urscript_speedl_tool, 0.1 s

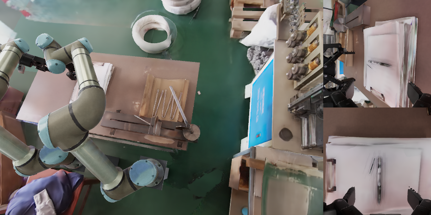R -612 975 587, 9 100 -1, -17 0 -99, 87. L -792 948 616, 80 58 -13, -58 81 10, 87. Camera 1130, -11 94 33, 99 11 0

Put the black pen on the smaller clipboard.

halt
